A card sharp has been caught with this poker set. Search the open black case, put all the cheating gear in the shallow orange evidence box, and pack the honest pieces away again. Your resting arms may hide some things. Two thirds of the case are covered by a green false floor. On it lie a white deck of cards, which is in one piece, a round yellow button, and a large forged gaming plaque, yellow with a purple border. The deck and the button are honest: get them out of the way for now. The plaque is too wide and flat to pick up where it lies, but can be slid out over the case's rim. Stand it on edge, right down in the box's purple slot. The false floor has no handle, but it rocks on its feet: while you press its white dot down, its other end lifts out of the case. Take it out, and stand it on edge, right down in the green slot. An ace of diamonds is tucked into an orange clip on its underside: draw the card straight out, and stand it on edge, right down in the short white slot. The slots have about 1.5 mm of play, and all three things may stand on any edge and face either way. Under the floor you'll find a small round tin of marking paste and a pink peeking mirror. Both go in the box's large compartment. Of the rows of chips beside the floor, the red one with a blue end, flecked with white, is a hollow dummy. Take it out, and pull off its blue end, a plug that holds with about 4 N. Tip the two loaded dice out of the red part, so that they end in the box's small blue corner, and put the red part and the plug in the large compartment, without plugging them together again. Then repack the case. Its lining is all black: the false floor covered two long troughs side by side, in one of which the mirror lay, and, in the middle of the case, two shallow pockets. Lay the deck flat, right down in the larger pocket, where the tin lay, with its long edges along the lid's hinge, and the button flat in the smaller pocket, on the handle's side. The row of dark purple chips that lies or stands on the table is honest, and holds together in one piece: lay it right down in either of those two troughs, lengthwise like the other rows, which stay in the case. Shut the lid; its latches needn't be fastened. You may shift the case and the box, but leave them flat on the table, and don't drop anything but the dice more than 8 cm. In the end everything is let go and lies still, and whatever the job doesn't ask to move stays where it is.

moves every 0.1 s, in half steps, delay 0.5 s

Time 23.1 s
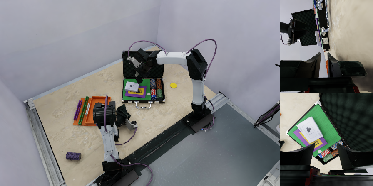C552 R498717456465589531555493583084 L474735409553524582487597480022

R468516470490470493500
R472514470490472493500
R466512476492474494500
R464512474492474494500
R468514472492476494500
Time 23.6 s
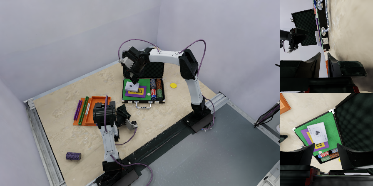C552 R490716454465591521536493593084 L474735409553524582487597480022

R470514474492476494500
R470516474492478494500
R476516475491482496500
R480516476492486497500
R487518476492490497500
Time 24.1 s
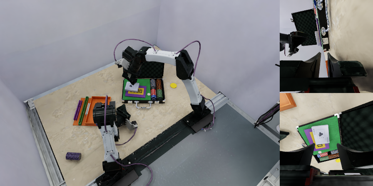C552 R486716453466593515525493597084 L474735409553524582487597480022

R486516478494490498500
R484514481493492500500
R482514480494492501500
R486514482494494501500
R489510487496496499500
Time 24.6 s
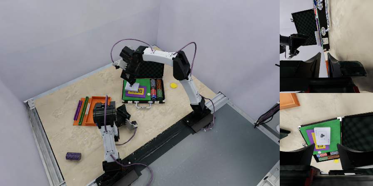C552 R485716452468594512519494598084 L474735409553524582487597480022

R493506495
hold
hold
R503496502
R503496502
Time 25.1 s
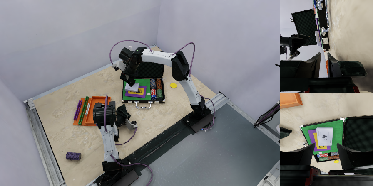C552 R483717449467594508516497599084 L474735409553524582487597480022

R503496502
R503496502
R503496502
R502496501
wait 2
R498514503500504497500
R497530505499506494500
R495532507499506494500
R498542506497506493500
R498544506496506492500
R497540505497506493500
R495532504499506494500
R497528505499506494500
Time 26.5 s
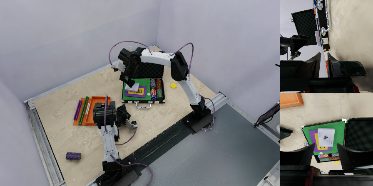C552 R482719449468595507515498599084 L474735409553524582487597480022

R497524505498506496500
R497526505498506496500
R499532504497506493500
R500532503497506493500
R500526503499506494500
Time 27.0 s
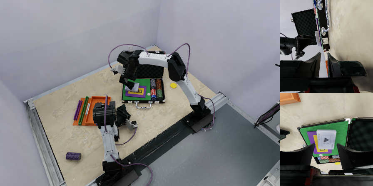C552 R482725449472596505515499599084 L474735409553524582487597480022

R502518501500506497500
R502512501
R500512503
R500512503
R502512501
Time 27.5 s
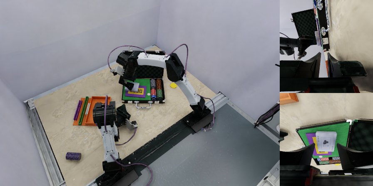C552 R482728449474596504515500599084 L474735409553524582487597480022

R502512501
R500512503
R502510501
R502508501
R502506501
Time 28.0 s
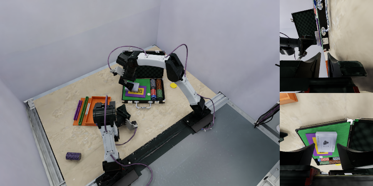C552 R482728449474596504517500599084 L474735409553524582487597480022

hold
hold
hold
hold
hold
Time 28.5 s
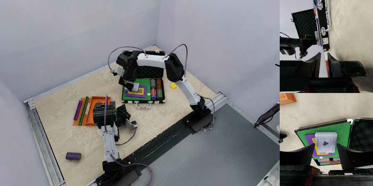C552 R482729449474596505518500598085 L474735409553524582487597480022

R500500500500498500471
R500498500500498500471
R500498500500498500479
R500500497498498499485
R500500497498500499485
R500498497500500500485
hold
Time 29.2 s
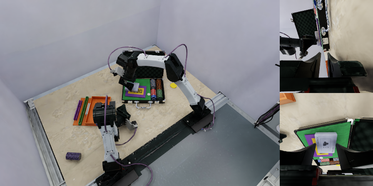C552 R482729449474597505518500598072 L474735409553524582487597480022

hold
R500476500502500504490
R501452498504500508490
R516444474505500511490
R530434450504500515490
R540428433503500517490
R534426421503500520490
R518432422506502526490
R520444423506502526490
R511454447505504523490
R510458448504506525490
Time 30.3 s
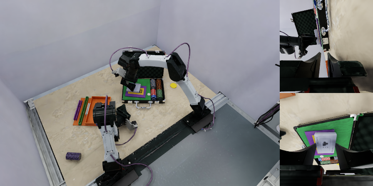C552 R490728443476597504517501598072 L474735409553524582487597480022

R509464445506506526490
R523468430504506525490
R511462444504504522490
R507462446504504525490
R508468447506506526490
